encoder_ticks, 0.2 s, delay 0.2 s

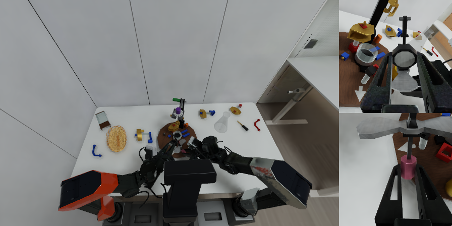R joints 46 87 -38 -16 13 -5, 229 -50 107, 39 74 -55, 85 -51 -8, 15. L joints -70 92 -31 -57 39 -32, 231 20 193, 84 -53 -8, -42 -75 51, 26. Camera -75 21 831, 62 0 -79, -3 -100 -2
2568,3038,1619,1861,2197,1997,15,1246,3098,1700,1395,2489,1683,26

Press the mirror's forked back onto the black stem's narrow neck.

2568,3038,1619,1861,2197,1997,0,1253,3116,1696,1370,2480,1683,0
